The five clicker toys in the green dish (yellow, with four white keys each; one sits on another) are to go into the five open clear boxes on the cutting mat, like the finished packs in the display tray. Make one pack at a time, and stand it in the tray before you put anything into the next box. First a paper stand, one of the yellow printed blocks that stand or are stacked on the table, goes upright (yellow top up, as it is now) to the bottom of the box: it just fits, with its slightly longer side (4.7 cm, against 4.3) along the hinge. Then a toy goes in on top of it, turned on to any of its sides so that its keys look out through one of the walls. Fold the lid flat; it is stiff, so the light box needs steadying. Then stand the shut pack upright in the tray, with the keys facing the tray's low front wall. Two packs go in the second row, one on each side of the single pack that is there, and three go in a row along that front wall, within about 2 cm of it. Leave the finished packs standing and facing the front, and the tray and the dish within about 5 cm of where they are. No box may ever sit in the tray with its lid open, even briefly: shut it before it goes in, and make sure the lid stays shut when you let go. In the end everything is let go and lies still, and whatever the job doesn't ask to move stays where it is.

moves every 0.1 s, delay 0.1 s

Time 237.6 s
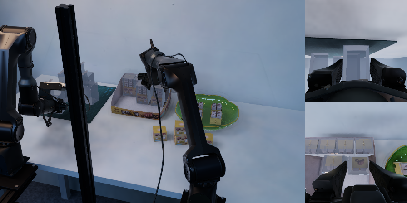C531 R506681578512585552596503473060 L405689563514549586401500516047

R500502498 L500503498
R500502498 L500503498
R500497495 L500490498
R499492491 L500478498
R498488488 L508469495500504504490
R497484487 L517462494504507506490
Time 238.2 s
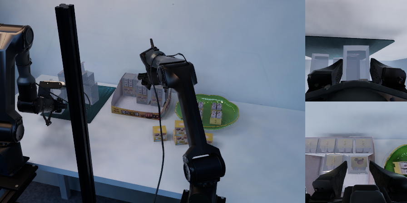C531 R507680577512585552596503473059 L405688561513554583401500516047

R499484484498501500506 L527462492508512509490
R499486481497500499506 L532466490509513510490
R500489478496500499500 L533471488510514510490
R500490477496499499500 L534472488510514510490
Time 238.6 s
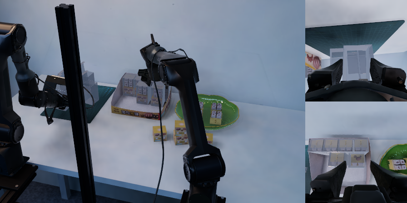C531 R507674574512585552596503473065 L414680556520554582405489531047

R502494469493497499500 L534471489511515509490
R505496461491495498500 L535471489511515508490
R508499456490494498500 L535471488512515507490
R510500455490494498500 L535471488512514507490
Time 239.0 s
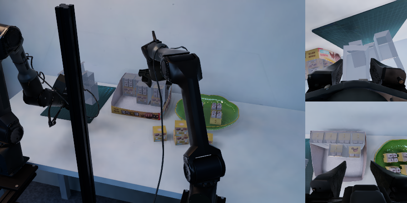C531 R508672565511588547597501476065 L426675550529552580416475547047

R511501455491494499500 L535471488512514506490
R512500455491495499500 L535470488512513505490
R513501456492495499500 L535469489512513504490
R512501457492495500500 L536467490512513503490
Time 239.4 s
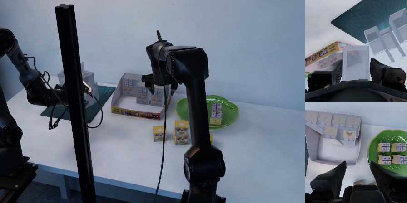C531 R511671551509592539598498483065 L437671544539550577429463560047

R513502457493495500500 L537467490512513502490
R513502458493495501500 L538467490512512501490
R513502458494496501500 L538467489512512501490
R514503458494496501500 L538466489511511500490
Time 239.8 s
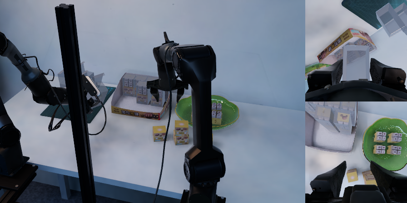C531 R515671537507594532599497488065 L448666538549547573444453568047

R514504458494496501500 L537466489511511500490
R514504458494496501500 L537466489510510499490
R509503471496498501500 L525471495508506498490
R508503474497498501500 L522473496507505497490
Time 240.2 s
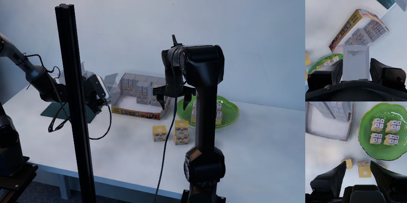C531 R520671525504596527600498493065 L460661532557545568457445572047

R507503475497499501500 L521473496507504496490
R508504474497499501500 L523473495507505496490
R506503480497499501500 L518475498506503496490
R505503482 L515477500505502496490
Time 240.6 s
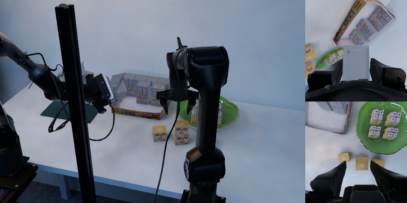C531 R522671518503597524600498494065 L466658529562544565464442573047

R504503484 L513478500505501496490
R504503484498500501500 L512479500505501496490
R504503486 L511479501504500495490
R504503487 L511480501504500495490
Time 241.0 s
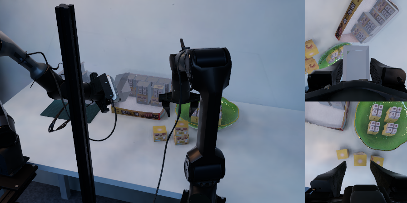C531 R523671514502597523600499495065 L469657527564543564468440573047

R503503487 L511480501504500495490
R503503487498500501500 L511481502504500496490
R502503489 L508483503504500496490
R501503492 L506484504503499496490
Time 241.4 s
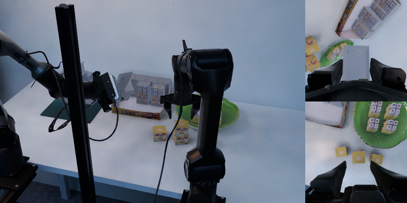C531 R525672511502597523600500495065 L472655526565542563470438573047

R501503493 L504485504503498495490
R501503494 L504485505502498495490
R501503494 L503485505502498495490
R500502494 L503485506503498495490
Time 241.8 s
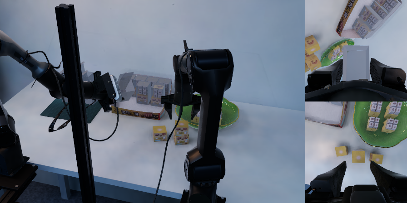C531 R525672511501597523600500495065 L472655526566543562471438573047

R500502494 L503485506503498495490
R500502494 L502485506503497495490
R500503494 L502485506503497495490
R500503494 L502485506503497495490
R500502496 L503484506503498495490
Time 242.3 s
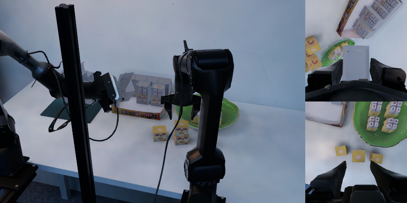C531 R525672510501597522600500495065 L472655525565543562471438573047

R500501496 L503484506503498495490
R500501497 L503484506503498495490
R500501497 L503484506503497495490
R500502497 L503484506503497494490
R500502496 L503484506503498494490
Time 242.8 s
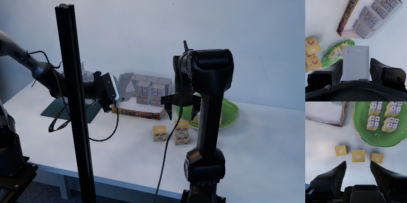C531 R525672510501597522600500495065 L472655525565543562471438573047

R500502497 L503484506503498494490
R500502497 L502484507503497494490
R500501497 L502485507503497495490
R500502497 L502485507503497495490
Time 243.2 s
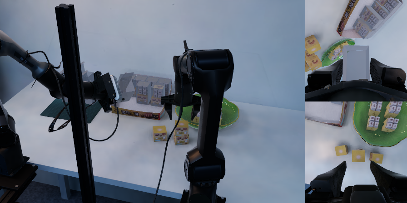C531 R525672510501597522600500495065 L472655525566543562471439573047

R500502497 L502484507503497495490
R500501497 L502484507503498495490
R500501497 L502484507503498495490
R500502497 L502484506503498495490
R500502497 L503484506503497494490
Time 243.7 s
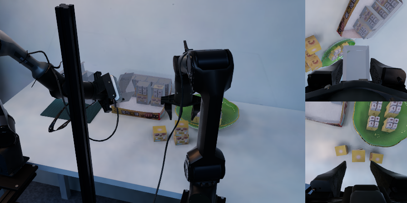C531 R525672510501597522600500495065 L472655525566543562471439573047

R500502497 L503484506503497494490
R501512498 L502484507503497494490
R501523500 L502484507503497494490
R501530503 L502484507503497494490
R501533504 L502484507503497494490
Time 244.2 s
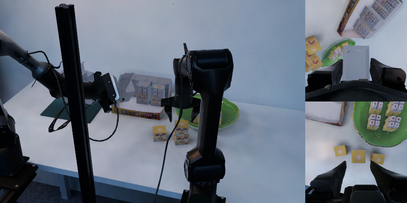C531 R525675510500597522600501495065 L472655525566543562471439573047

R502525503 L502484507503497494490
R502518502 L502484507503497494490
R502512501 L502484507503497495490
R502510500 L502484507503497495490
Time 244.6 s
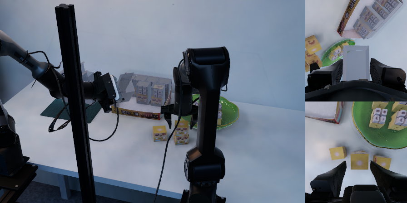C531 R524682512500597522600501495065 L472655525566543562471439573047

R502508499 L502485507503498495490
R502506498 L502486506503498495490
R502505498499499499493 L501487505503498495490
R502504497499499499493 L502487505503498496490
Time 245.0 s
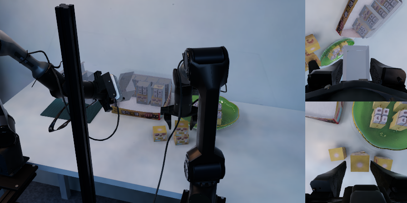C531 R524683512500597523600501495063 L473654526566542562470439573047

R502504497498500499486 L501488505503498496490
R502504497498500499486 L501488505503498496490
R502504497498500499486 L501488505503498496490
R502504497499500499486 L501489505502498497490
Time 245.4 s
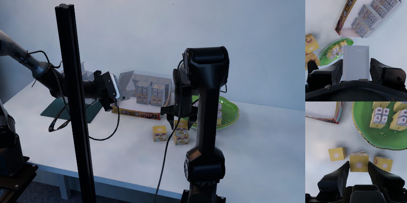C531 R524684512500597523600501495045 L473654526566542563469439573047

R502504497499500499486 L501489505502498497490
R502503497498500499486 L501489504502498497490
R502503498498500499493 L501489504502499497490
R502503498499500499493 L501489504502499496490
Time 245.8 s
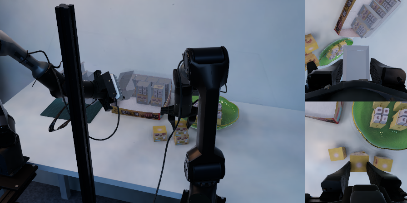C531 R524684512500597523600501495039 L473654526565541563469438572047

R502491497499500499493 L502489504502499496490
R502479497 L502489503502499496490
R496468496501497499490 L501490504502499497490
R490462496503495500490 L501490504502498497490
